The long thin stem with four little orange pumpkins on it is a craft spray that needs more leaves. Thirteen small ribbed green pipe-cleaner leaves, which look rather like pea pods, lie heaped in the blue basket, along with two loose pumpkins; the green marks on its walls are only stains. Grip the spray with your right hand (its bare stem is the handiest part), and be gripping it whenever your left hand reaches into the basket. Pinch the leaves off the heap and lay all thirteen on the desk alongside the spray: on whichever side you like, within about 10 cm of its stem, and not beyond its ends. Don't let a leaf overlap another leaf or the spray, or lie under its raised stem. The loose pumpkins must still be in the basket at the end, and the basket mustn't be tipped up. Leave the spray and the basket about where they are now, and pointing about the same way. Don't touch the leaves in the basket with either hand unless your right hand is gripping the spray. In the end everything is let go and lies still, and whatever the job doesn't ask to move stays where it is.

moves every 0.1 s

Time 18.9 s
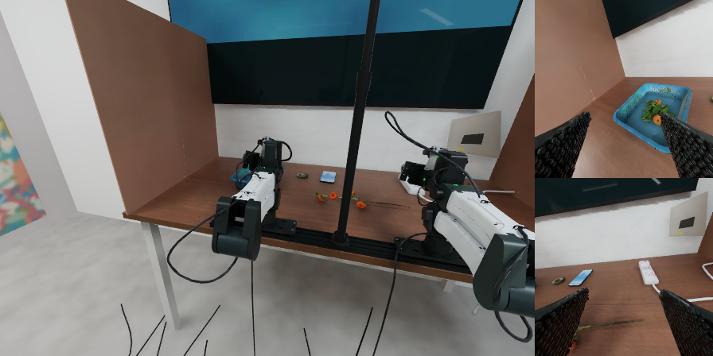C522 R634563436526508596596513473091 L486560466460504591588528538092

R494502504490501503500 L502503508491503498500
R487505507479501506500 L504507516482505496500
R486499509473503507500 L507503523476508493500
R492485509476508507500 L510494526478510489500
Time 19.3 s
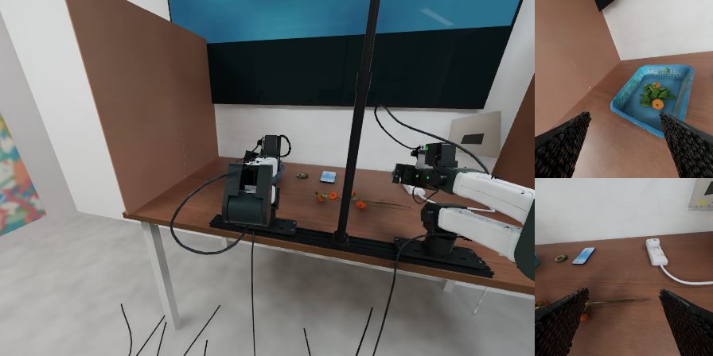C522 R627570438519539590597510476091 L485567471461529588589536527092

R494482511477510507500 L513492528479511488500
R493484512477510507500 L515494530479512488500
R492485514478510508500 L515494530479512488500
R489486515478509509500 L514494531479511488500
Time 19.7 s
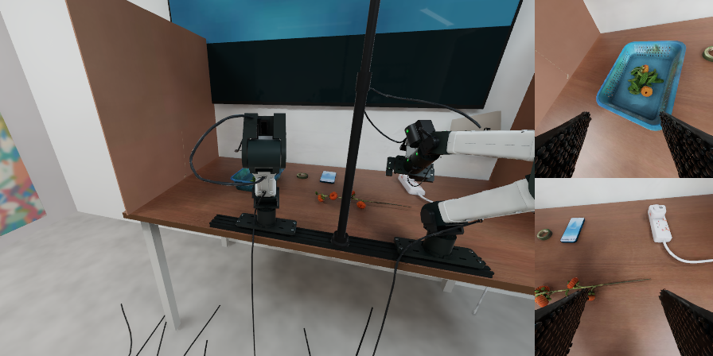C522 R622572439519570568595505469091 L488571478473561574595531508092

R486486517478509509500 L513493531479511489500
R483487519478508509500 L512491532479511490500
R481488520478507510500 L511492532479511490500
R478491520477506511500 L510493533479511491500
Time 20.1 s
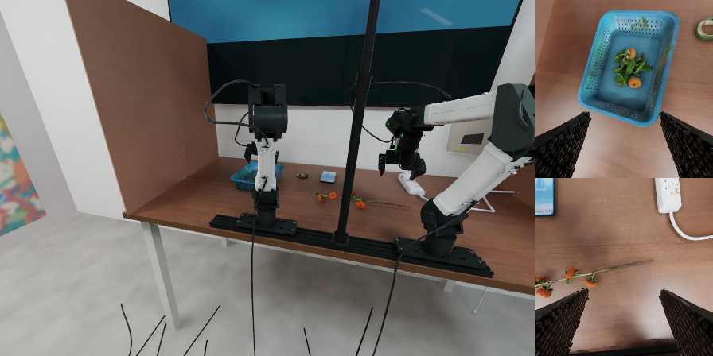C522 R618573441518592536592497462091 L491574486487585551598520491092

R477490521479505512500 L509494534479510491500
R476493521480504512500 L509494534479510491500
R482494517489503509500 L507495533482509491500
R488494514497503506500 L506495531485509492500
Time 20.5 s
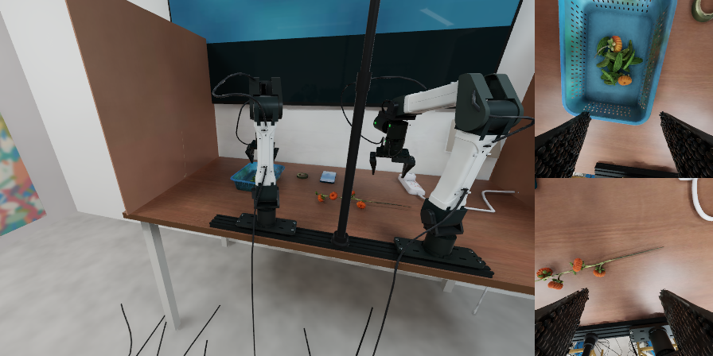C522 R613573444510599513592496460091 L493576493499597523597506479092

R493492509502503503500 L504494523493506494500
R496492508503502502500 L503493516500504496500
R497493508502502501500 L501492509502502498500
R497493507 L500492507503501499500
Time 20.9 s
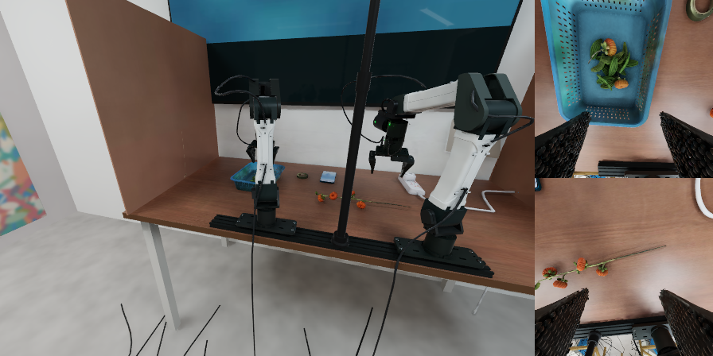C522 R612572445509599513591497459091 L494576496502598517597502475092

R497495506 L499492508503501499500
R498498503 L499493506
R499499502 L499494506
L499498503
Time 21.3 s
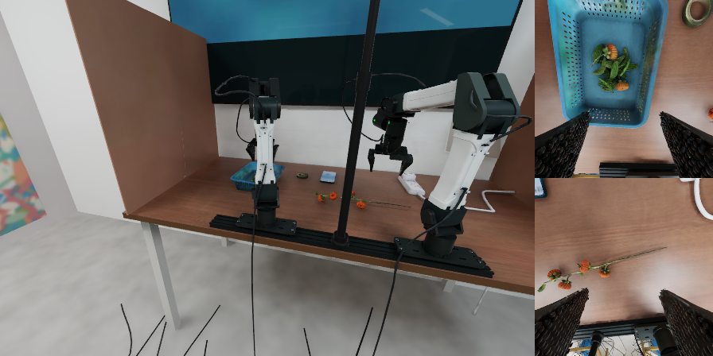C522 R612571446509599514591498458091 L494574498503598520597502474092

hold
hold
hold
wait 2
R507505500500508504460 L498504506498500500460
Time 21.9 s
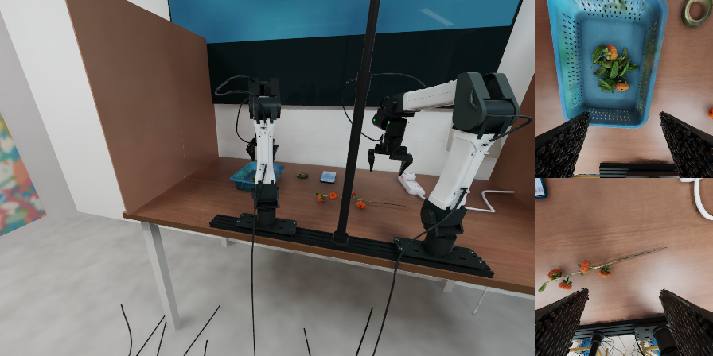C522 R612571446508599514591498458081 L494574498504598519597502474082

R514510500500517508460 L496509513497500501460
R521515499499525512470 L494515521496500501460
R525520496497529513488 L493518525495500502476
R524525493495530514494 L492517525495500503487
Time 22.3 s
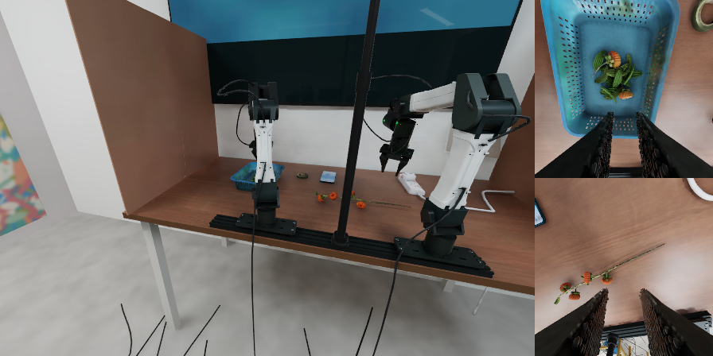C522 R618573448502599514578507438041 L493579505504599514597500474030

R522526493494531515500 L492515522495500503500
R522526493493531515500 L492511517496500503500
R522525493493532515500 L492509514498500503500
R522525493492532515500 L494505508499500503500
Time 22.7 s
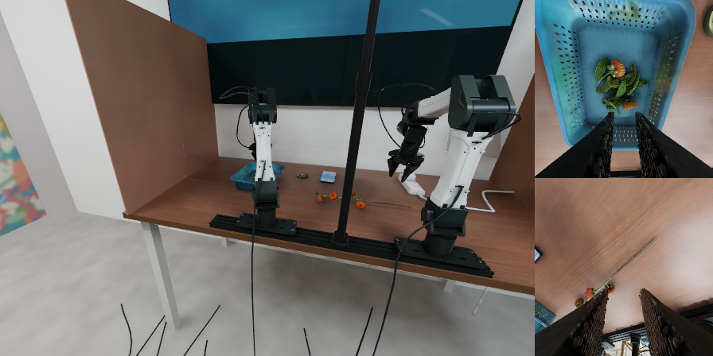C522 R626579447492599510553512416040 L492584511504599510596498474029

R521524493492532515500 L495502504499500503500
R520525494492531515500 L495500501500500503500
R520524495492531514500 L495500501500500503500
R518525495491531514500 L495501500500500503500
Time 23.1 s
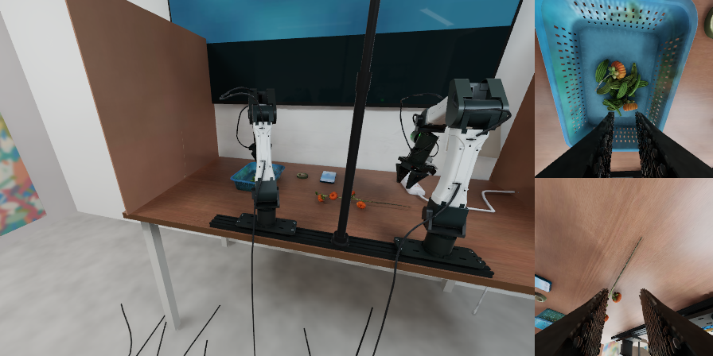C522 R633586446481598505522509403040 L492584512504599509596498473029

R517525496490532514500 L496501500500500503500
R513526498491529512500 L496501500
R511526501492527510500 L497501499
R505521502496519507500
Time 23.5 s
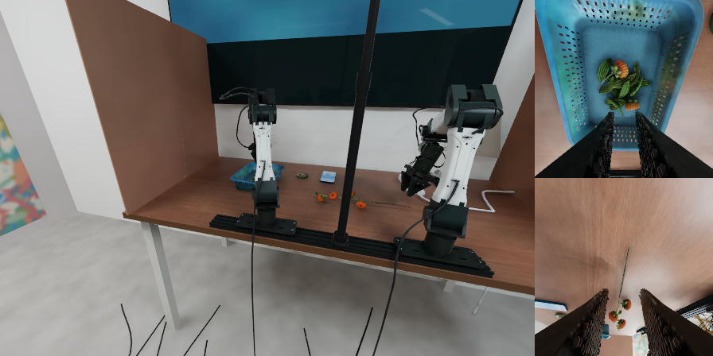C522 R637594446472596501494500400040 L491584512502600509596501473029

R501518500498512504500
R500512497499507503500
R498511491497504503500
R498510490497503503500
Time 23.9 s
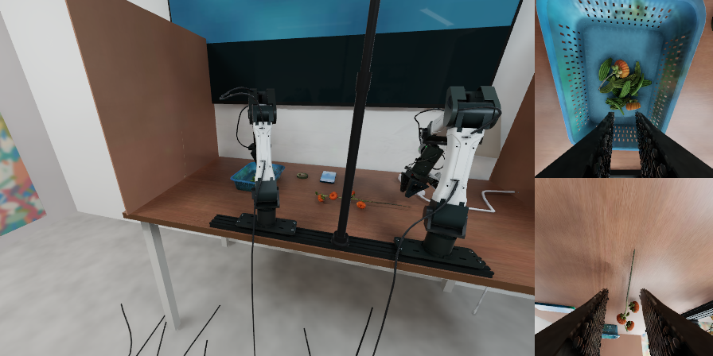C522 R638596448471596504488501401040 L490584512501600509596501473029

R499509490497502502500
R499509490497502502500
R499509490497502502500
R500507492498502502500
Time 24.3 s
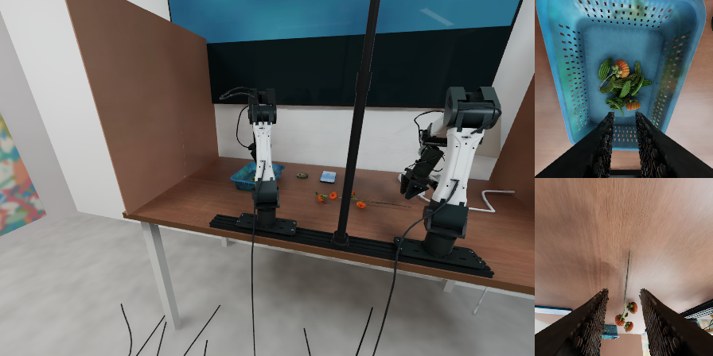C522 R637597447470595502487498401040 L490584512501600509596501473029

R501504496
R501501498
hold
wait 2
R500507500
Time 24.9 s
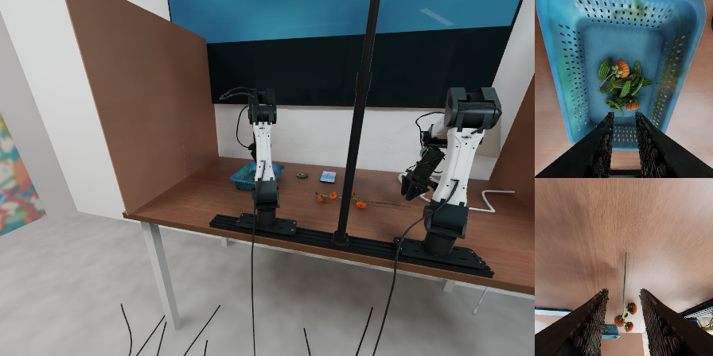C522 R637598446469595503486498401040 L490584512501600509596501473029

R500513500
R498517499
R497518498
R496516499
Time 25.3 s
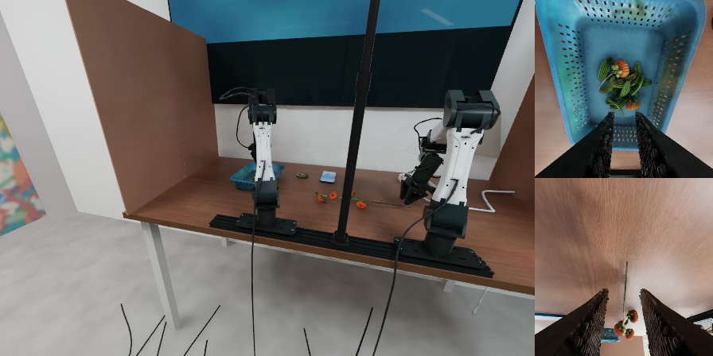C522 R637604446469595503486499401040 L490584512502600509596501473029

R495514499
R494511499
R494509500
R495507501
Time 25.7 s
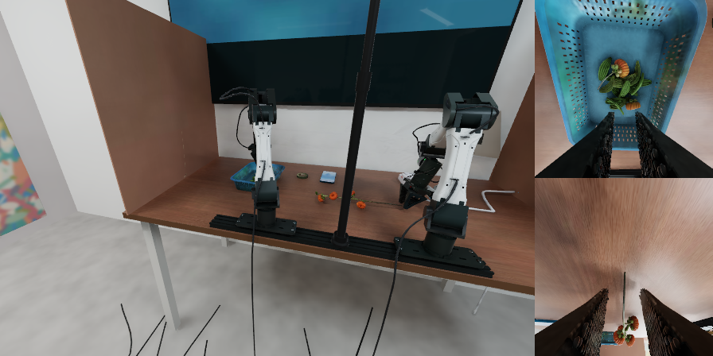C522 R637607446469595503485498401040 L490584511502600509596501473029

R495505501
R495503501
R495501501
R496501501499499500495
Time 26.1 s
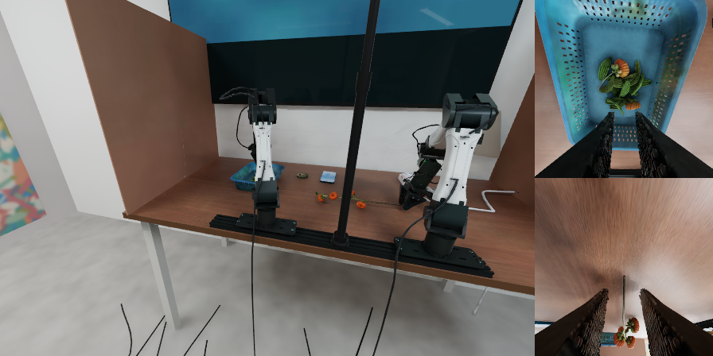C522 R637608445469595503484498401039 L490584511502600509596501473029

R495500501500499500495
R496500501500499500494
R497500501500499500494
R499499501500499500494
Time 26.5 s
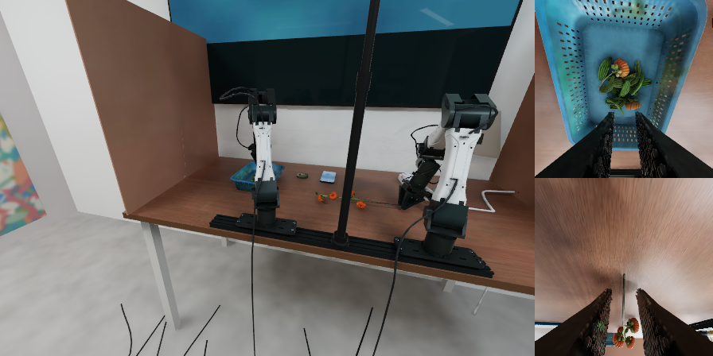C522 R636609445469595502485498401031 L490584511502600509596501473029

R500499501500500500494
R500499501500500499494
R500499501500500499494
R501499501500500500494
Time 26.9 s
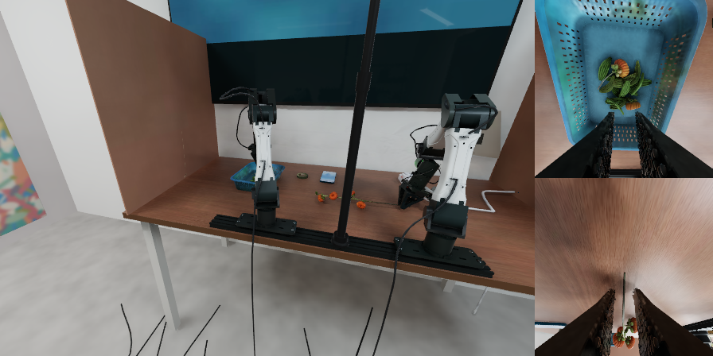C522 R636609446469595502485497401022 L490584511502600509596501473029

R502499500500500500494
R502499501500500499494
R502499501501500499494
R502499501501500499494
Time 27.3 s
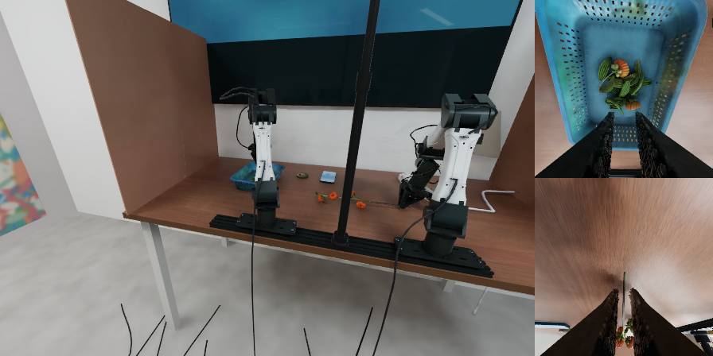C522 R636609446469595502485497401013 L490584511502600509596501473029

R501499500500500500495
R501499500500500500495
R502500501500500500495
R502500501501500499495
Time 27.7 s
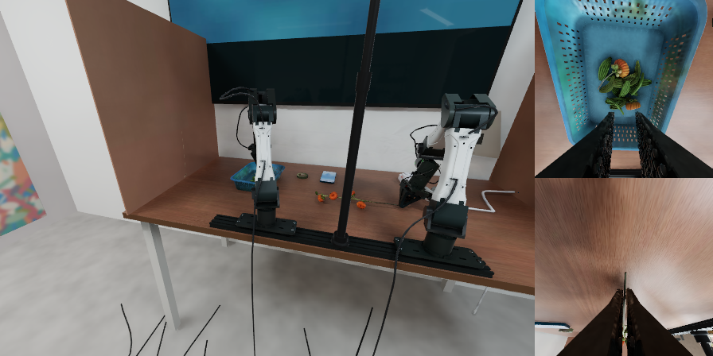C522 R636609446469595502485497401003 L490584511502600509596501473029

R502499502
R501499500
hold
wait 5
L498502497497490502500
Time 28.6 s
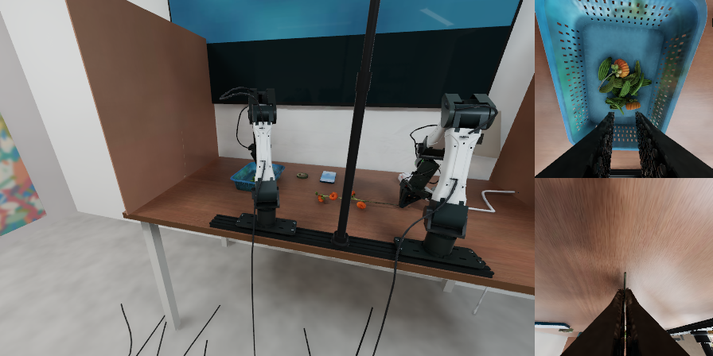C522 R636609446469595502485497401001 L490584511501600509597501474029

L496504494495481503500
L495506494494473505500
L494509495494469506500
L494511497494467508500
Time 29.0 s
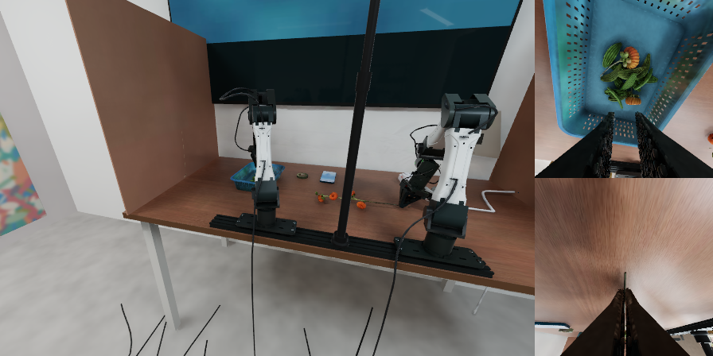C522 R636609446469595502485497401001 L488586508497600501600503497029

L494510499495466509500
L495509502497466510500
L497507505498466511500
L498507505499466512500
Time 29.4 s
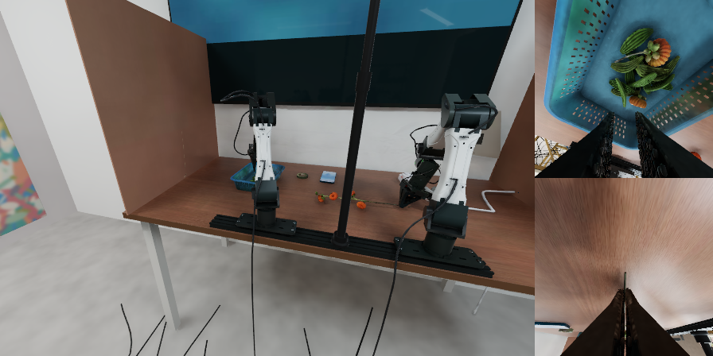C522 R636609446469595502485497401001 L486591505491599490595512529029

L498508506499466513500
L497510505500471512500
L497512506501476511500
L497511505502485509500
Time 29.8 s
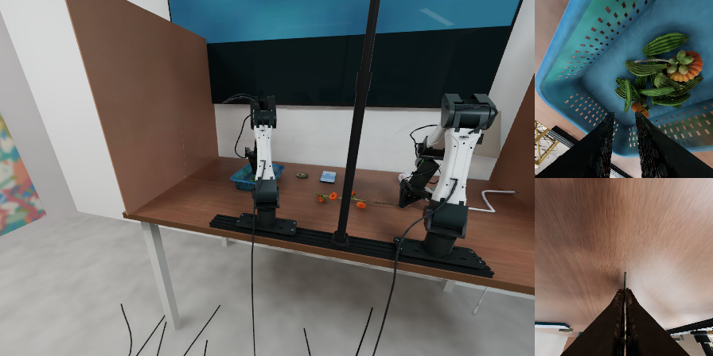C522 R636609446469595502485497401001 L484595504485597483582522553029

L498510506502491506500
L500507505502496505500
L501507502500498504500
L502506501499499503500
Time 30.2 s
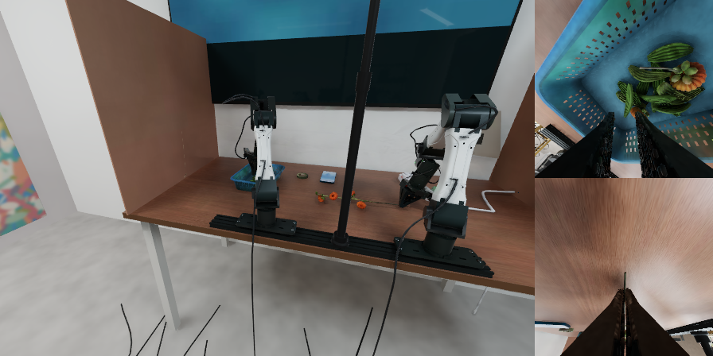C522 R636608446469595503485498401001 L483595505483597484579523557029

L503505501
L503506502
L503506503
L502504501
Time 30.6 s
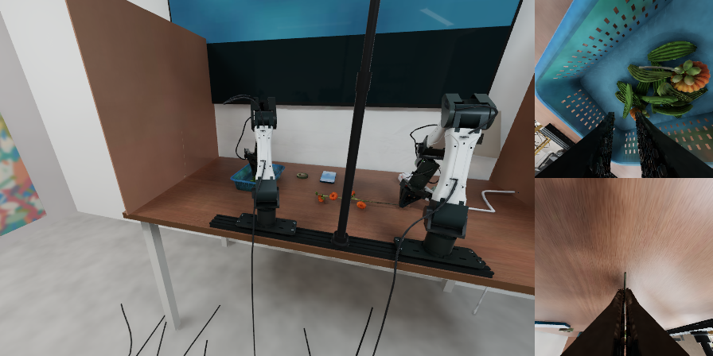C522 R636608446469595503485498401001 L484597505482597483578524557029

L501502502
hold
hold
hold
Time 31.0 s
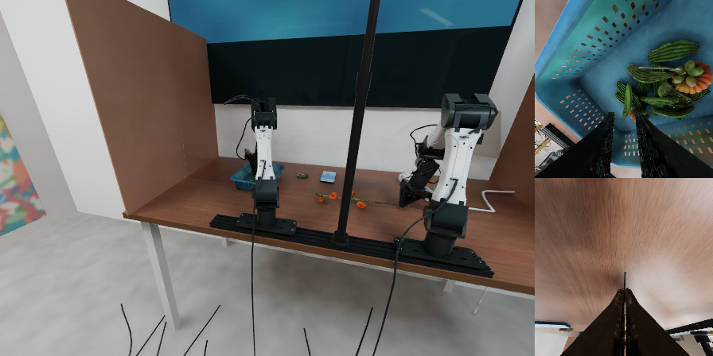C522 R636608446469595503485498401001 L484597505481597483578525557029

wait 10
L501500500501504500500
L503502498501507500500
L503503494500510500500
L503504488498512500500
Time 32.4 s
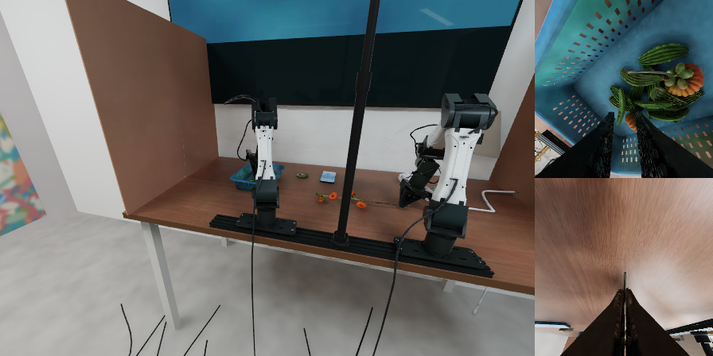C522 R636608446469595503485498401001 L485599506481597486581524554029

L501502489498509500500
L499500491499506500500
L497500492500504500500
L497502491
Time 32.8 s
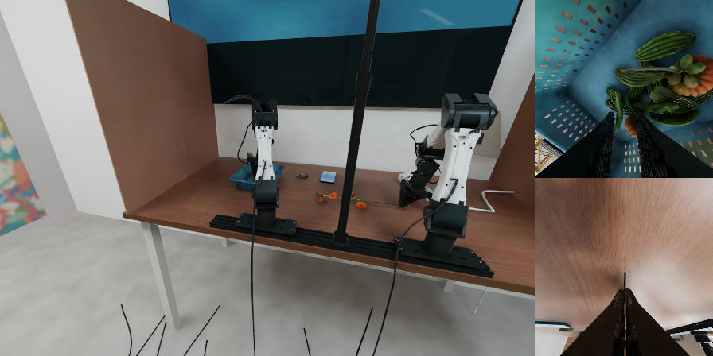C522 R636608446469595503485498401001 L485603506480597486584524549029

L496501491
L496500492
L496498492
L496497492
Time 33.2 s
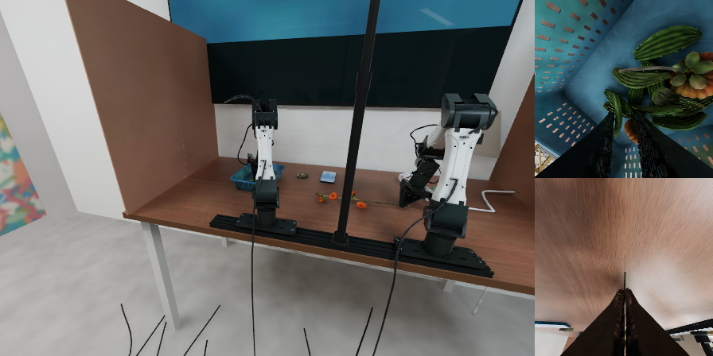C522 R636608446469595503485498401001 L485604505480597486584524548029

L496496492
L496496492
L496496492
L496496492
L497494495501500501495
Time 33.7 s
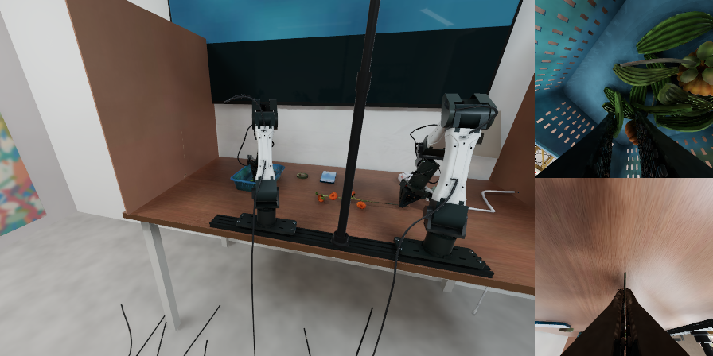C522 R636608446469595503485498401001 L485605504480597485585525547028

L498493498501500501495
L499494500501500500494
L499497501501500500494
L499499501501500500494
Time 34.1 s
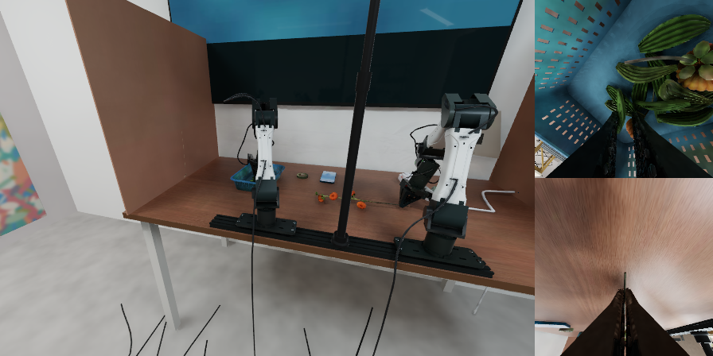C522 R636608446469595503485498401001 L485604504479597486585525547020

L500499500500500500494
L499496500500500500494
L499492502500499500494
L499484504501499500495
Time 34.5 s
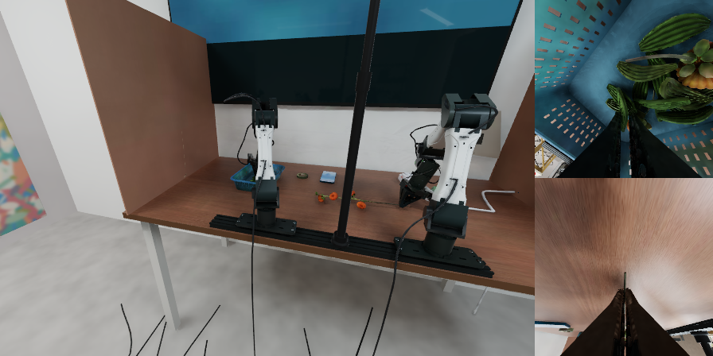C522 R636608446469595503485498401001 L485603503479597485585525547011

L499476505501499500495
L499467509503505498495
L500463509504510495495
L502463506505518491500
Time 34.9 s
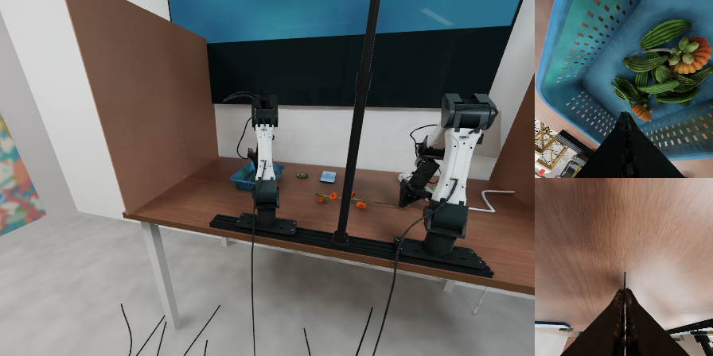C522 R636608446469595503485498401001 L485594503480597486588524541000

L505465503504524487500
L511469498504528485500
L516473494503531484500
L521481489503531485500
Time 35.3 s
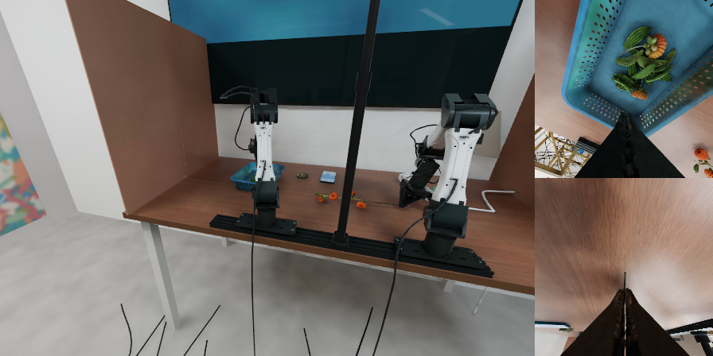C522 R636608446469595503485498401001 L487583502487599496598514517000

L523490483502530485500
L518499487500521489500
L513502495500513491500
L509504500500506494500
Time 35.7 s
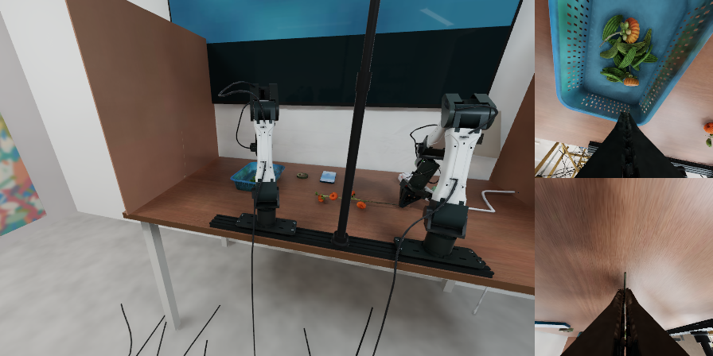C522 R636608446469595503485498401001 L490580498494600499600506497000

L507504500499503495500
L506503500499501495500
L506503500499501496500
L505503500499500496500
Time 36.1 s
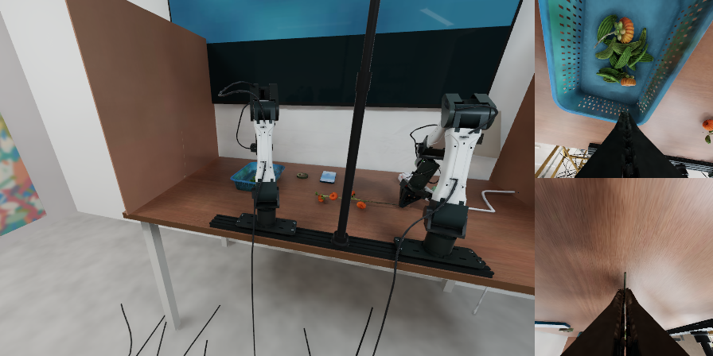C522 R636608446469595503485498401001 L492581498496600499600504495000

L503503500
L501503500
L500503500
L499503500
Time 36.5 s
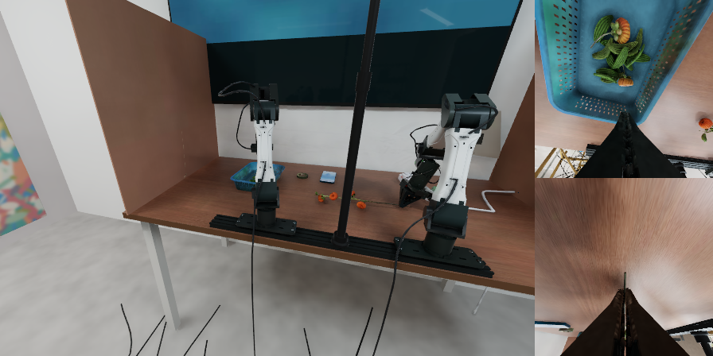C522 R636608446469595503485498401001 L492581498498600499600501495000

L499502500
L499502500
L499502501
L499502501
L499502501
L499502501
hold
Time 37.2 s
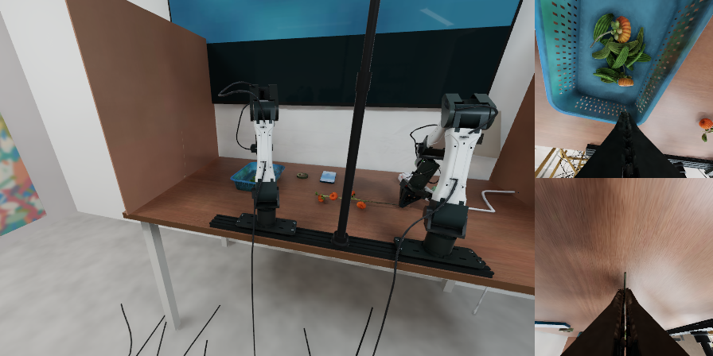C522 R636608446469595503485498401001 L492581498499600498600501495000

hold
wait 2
L502502509500506499520
L504505517498512497520
L507508526497520494512
